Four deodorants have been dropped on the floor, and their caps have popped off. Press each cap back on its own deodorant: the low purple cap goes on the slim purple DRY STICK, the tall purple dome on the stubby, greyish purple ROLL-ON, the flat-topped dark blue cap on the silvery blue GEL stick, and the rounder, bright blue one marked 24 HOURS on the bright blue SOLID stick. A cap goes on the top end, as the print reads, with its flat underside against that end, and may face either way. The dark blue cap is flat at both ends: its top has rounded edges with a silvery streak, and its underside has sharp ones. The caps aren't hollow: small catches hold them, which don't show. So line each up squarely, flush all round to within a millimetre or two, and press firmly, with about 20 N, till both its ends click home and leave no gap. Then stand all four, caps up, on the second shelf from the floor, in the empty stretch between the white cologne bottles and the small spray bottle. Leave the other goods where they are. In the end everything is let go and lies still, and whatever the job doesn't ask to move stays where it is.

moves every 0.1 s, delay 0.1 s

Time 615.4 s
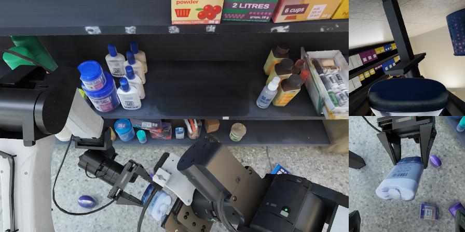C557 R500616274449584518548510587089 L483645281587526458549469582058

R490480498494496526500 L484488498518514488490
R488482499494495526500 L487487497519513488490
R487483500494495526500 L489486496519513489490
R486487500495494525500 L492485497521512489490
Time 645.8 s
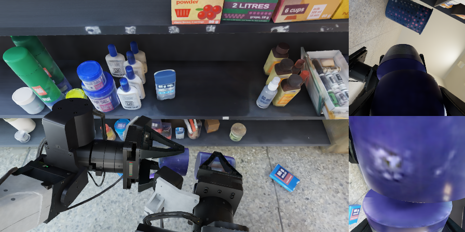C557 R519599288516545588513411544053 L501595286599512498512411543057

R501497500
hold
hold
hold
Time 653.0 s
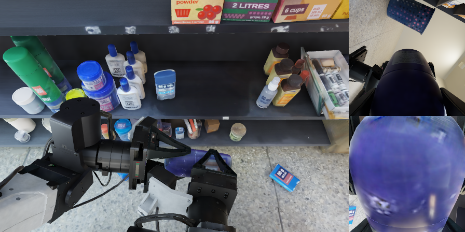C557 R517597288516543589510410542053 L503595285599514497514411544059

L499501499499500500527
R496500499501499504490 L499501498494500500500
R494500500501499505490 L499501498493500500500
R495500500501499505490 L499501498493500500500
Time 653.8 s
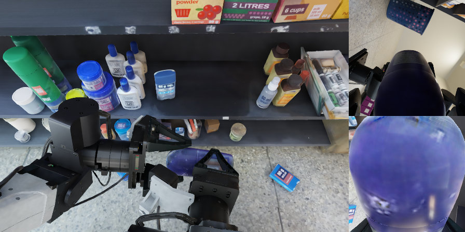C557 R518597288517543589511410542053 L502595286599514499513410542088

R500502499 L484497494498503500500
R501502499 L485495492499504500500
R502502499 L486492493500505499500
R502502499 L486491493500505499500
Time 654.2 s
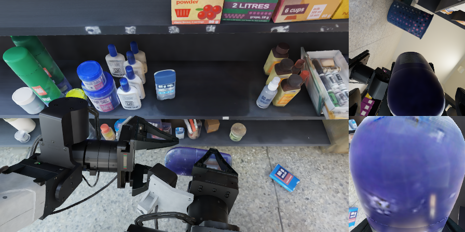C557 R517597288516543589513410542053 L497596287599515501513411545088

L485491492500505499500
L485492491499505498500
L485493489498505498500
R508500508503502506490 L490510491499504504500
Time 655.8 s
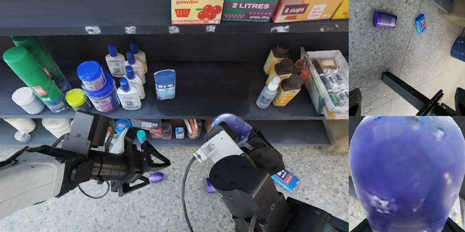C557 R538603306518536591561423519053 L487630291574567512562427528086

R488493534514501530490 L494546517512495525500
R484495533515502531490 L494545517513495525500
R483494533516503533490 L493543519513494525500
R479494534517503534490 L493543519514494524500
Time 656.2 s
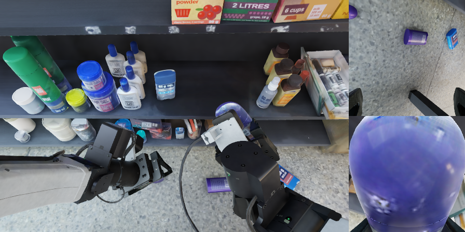C557 R538607314517534592575435510053 L486645293555581519578442524085

R479494535518504536490 L492542519514494524500
R478494536519505537490 L492542519514494524500
R477493537520506538490 L493540520515494524500
R476490539521507538490 L494538523516494524495
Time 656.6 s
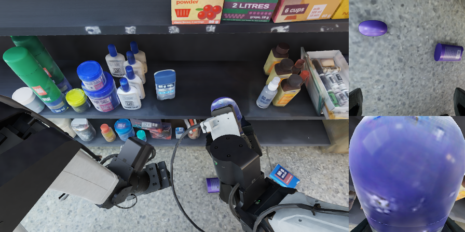C557 R534614321516533593587451502053 L484660294533591526589461522085

R475485542523507539490 L497535528517494524495
R478482547523507537490 L497534528517494523500
R484484548521507534490 L496535526517494524500
R491486551518506527490 L493537523514494521500
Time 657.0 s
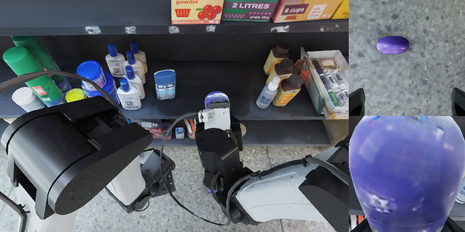C557 R528619330516528595596475491053 L484674298511593536596481521081

R495488551515503522490 L492538521512494518500
R495489543512500517490 L491529518510495513500
R496492543510498513490 L493515512507497509500
R496495546509496510490 L495503507506498506500
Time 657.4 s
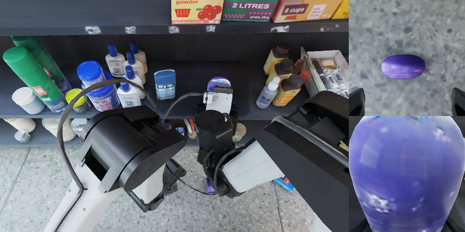C557 R528620343520523595598489482053 L483686303496590543597493523081

R496497545508496508490 L498499505504499505500
R497499543507496507490 L498500503503499505500
R495499539507495506490 L498501501502500505500
R494497532507495505490 L498501500502500505500
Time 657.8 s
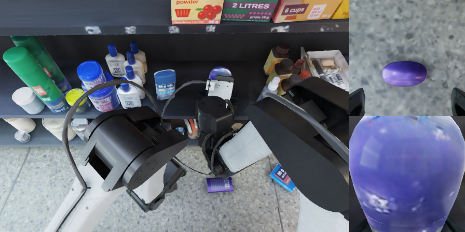C557 R530622354521522595598493480053 L483686304494589546597494524081

R494500522506495505490 L497502498501500504500
R493502514506495504490 L495503497500500504500
R493506512506495504490 L494504497499499503500
R494506512507496504490 L496503497
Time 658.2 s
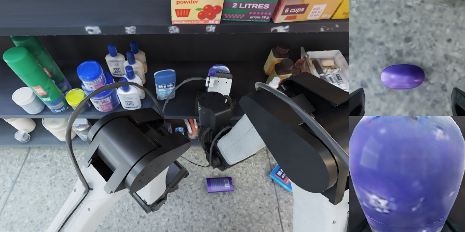C557 R530625357520523595598494481053 L483686305492587548597495524081

R494504513507496504490 L498502497
R494496513508497505490 L498501497
R494494513509497505490 L499501498
R495494513509497505490 L499501498
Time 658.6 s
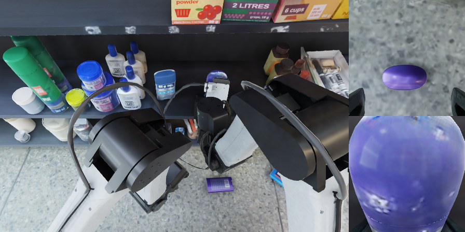C557 R529630357519524595598493482053 L482686305491587548597496524081

R495498512508497505490
R495500511507497504490
R495500512507497504490
R496500511506497504490
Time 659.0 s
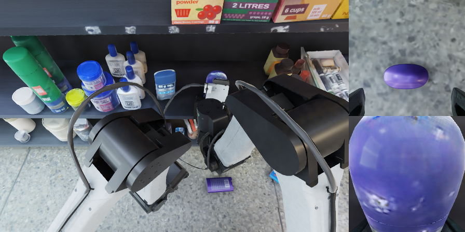C557 R529630358519522596598495482053 L482686305491587548597497524080

R496500510505497503490
R497500509504497503490
R497500509504497503490
R496500509504497503490
R497500509504497503490
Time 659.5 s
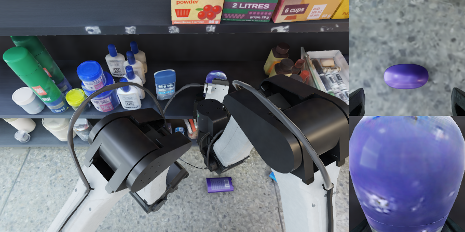C557 R529630359519520596598496482053 L482686305491587548597497524080

R497499507504497502490
R498500504502498502490
R498499502
R498499501
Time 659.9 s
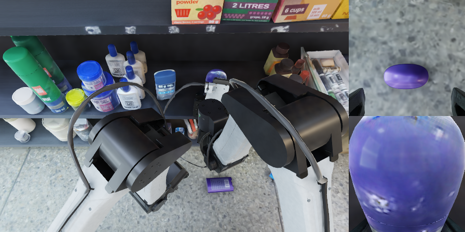C557 R528630360517518597599499483053 L482686305491587548597497524080

hold
hold
hold
hold
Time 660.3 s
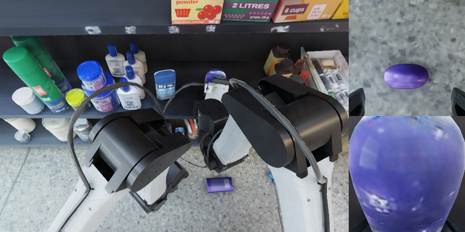C557 R528630361516518597599499484053 L482686305491587548597497524080

R501500500500500500505
R501500499
R501500499500501500523
R501500499500501500523
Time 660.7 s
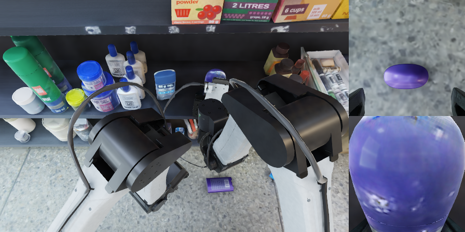C557 R528630361516518597599499484057 L482686305491587548597497524080

R501500499500501500514
hold
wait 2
R498498485 L499513505
R496495470 L498527511
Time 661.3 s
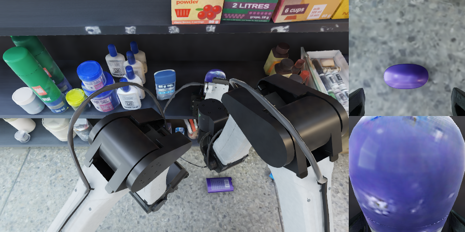C557 R528630361516518597599499484074 L482686304491587548597497524080

R497495467 L498528512
R496488466498498498500 L501524516
R498480470498496497500 L504518521504500497500
R502481473494493494500 L507511520504500496500
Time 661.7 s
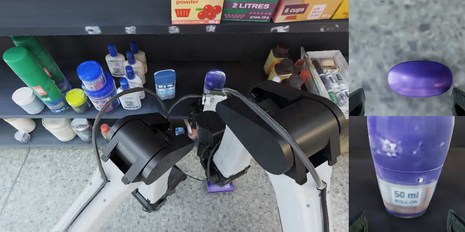C557 R527633351514522597599496487074 L480696304488589544597501525080

R501488477490489490500 L505504516504500496500
R500498479485485486500 L504498512503500497500
R501507479482482483500 L504497512504500497500
R503514478480482482500 L504497511503501497500
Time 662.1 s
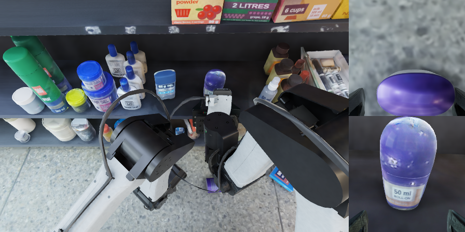C557 R527627345507526596599489496074 L481699306488589544597500525080

R502519476479481481500 L503497511503500497500
R501524474478480481500 L503497509503500498500
R501527473478480481500 L503498507
R502530472478480482500 L503499504501501499460
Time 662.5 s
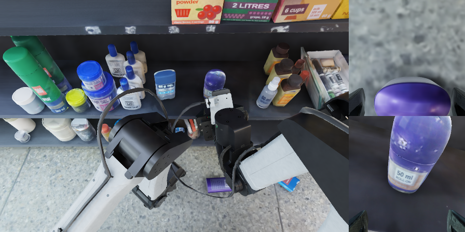C557 R529629341498540591596475514074 L481699308490588546597498525080

R502532471478480482500 L501499502501501500460
R502532469478480482500 L499500500500500500460
R503531469478480482500 L499500499500500500460
R503530469479480483500 L498486499499501500460
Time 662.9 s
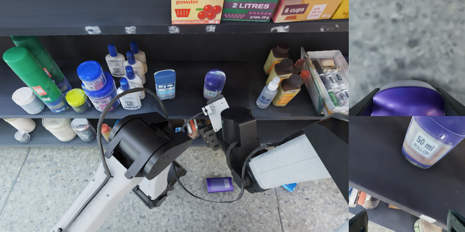C557 R530637335491557582587464534074 L482698309491588547597497524051

R503528470479480483500 L499471499499502499460
R502526472480480484500 L501460501497506496490
R502522474481480485500 L506453505497510492490
R502519476482480485500 L508458507496515489490
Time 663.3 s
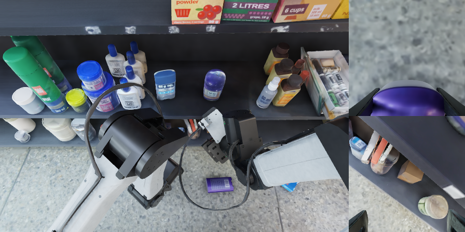C557 R532646328489573568573460555074 L480692308494589546597495522051

R503520475481480485500 L508464503495519488490
R503521474481480485500 L510467500496523487490
R504524472480480485500 L514466502498525486490
R505527468478481484500 L518463505502526484490
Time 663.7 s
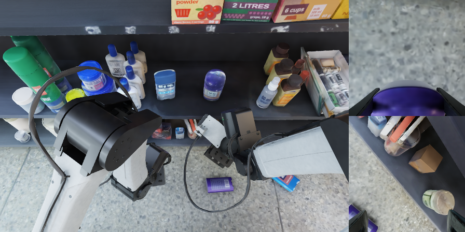C557 R533650324490582556557459571074 L479683309509591541599486509051

R507531465476481484500 L520461507505526483490
R507533464476481483500 L519461505508527483490
R508533463476481483500 L519461505509527483490
R509535463476481483500 L519460506512527483490
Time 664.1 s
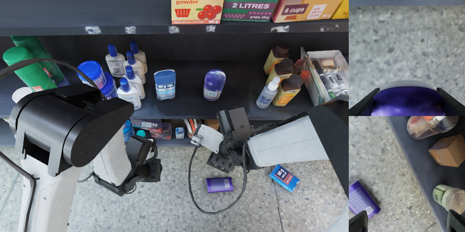C557 R534657319495591541539464585074 L480675310529588538596473489051

R509536462476480483500 L519458507514526483490
R509538462476480482500 L519457507516526483490
R510539462476481482500 L519457506517526484490
R511539462477481481500 L519457506518525484490
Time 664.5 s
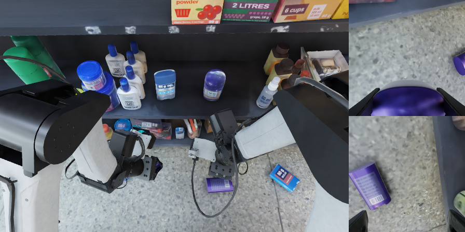C557 R535667314502597525520476595074 L481668312548580537587463467051

R513539462477481481500 L518457505520525485490
R515541464479483483500 L516458504520523485490
R516543467481486485500 L515458503520522486490
R516533470485489488500 L514463502518518488490
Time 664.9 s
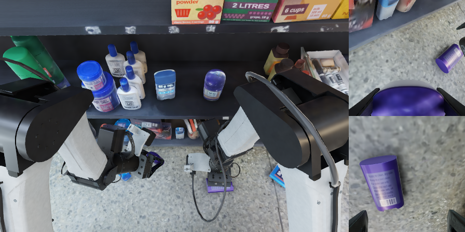C557 R536680309512599511502489599074 L483661314563569537575460447051

R512518476489492491500 L514462502519518488490
R508505482492494494500 L513460502521519488490
R506500487494496495500 L512458503523520488490
R506500486494497495500 L512456504525520487490
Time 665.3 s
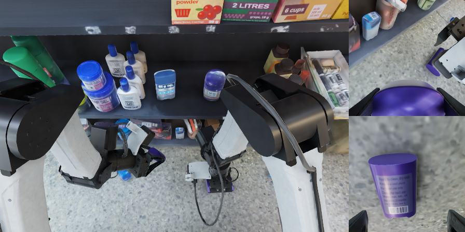C557 R538687306517598506496495600074 L484655315573558536563463432051

R507501483493497495500 L512456503526520487490
R507501482493497495500 L512455503527520488490
R507501482493497496500 L511463502521516490490
R507501483493498496500 L510464502521514491490
